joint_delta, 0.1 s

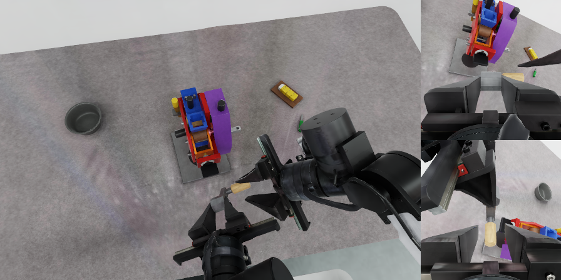R joints 23 81 83 -63 -35 93, 257 -80 266, 15 68 -72, 83 31 46, 35. L joints -74 94 89 -54 -50 102, 239 -29 262, 81 -11 -57, 14 -92 37, 25. Camera 162 1 748, 38 -6 -92, -16 -99 0

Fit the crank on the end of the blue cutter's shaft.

R508503491516506507501 L500500500500499500475
